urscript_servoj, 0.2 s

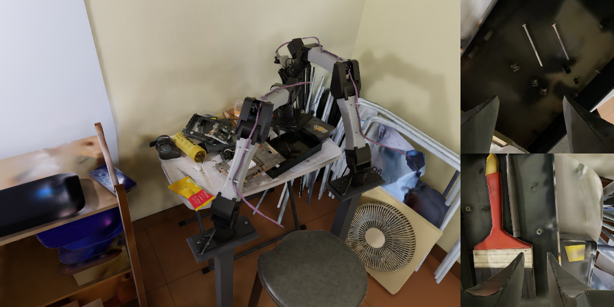R joints -3 125 121 -56 -10 -15, 512 -295 151, 51 15 -85, 26 -96 -1, 21. L joints -56 131 119 -53 0 -18, 284 -147 93, 25 -36 -90, -62 -77 14, 59. Camera -639 590 930, 69 -35 -63, -45 -89 0
servoj([-0.0536, 2.1749, 2.1195, -0.9817, -0.1763, -0.2644]) # right
rq_move(193) # right
servoj([-0.9782, 2.2786, 2.0846, -0.9215, -0.0026, -0.3225]) # left
rq_move(81) # left

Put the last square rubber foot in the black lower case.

rq_move(194) # right
servoj([-1.0149, 2.2263, 2.1275, -0.9461, -0.0046, -0.0897]) # left
rq_move(80) # left
